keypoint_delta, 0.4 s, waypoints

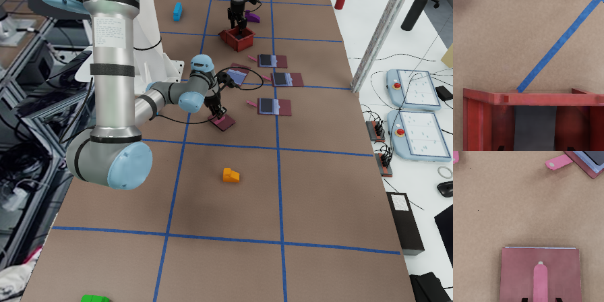R -30 942 873, 15 98 14, 69 0 -72, 31. L 67 926 1490, 0 100 0, 58 0 -81, 65. Camera 1001, 1 81 59, 100 -1 0

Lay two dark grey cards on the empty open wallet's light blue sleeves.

R500500500497500503503500497 L502552501498500503503500496
